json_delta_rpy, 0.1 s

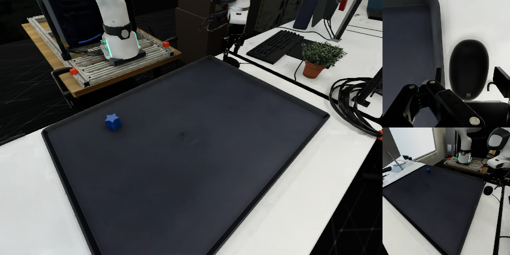R 371 378 42, -3 -2 -100, 2 100 -2, 70. Camera 908 -360 467, -50 47 -73, 66 75 3

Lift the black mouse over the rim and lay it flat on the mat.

{"arm": {"position": {"x": -0.1, "y": 2.3, "z": -0.5}}}
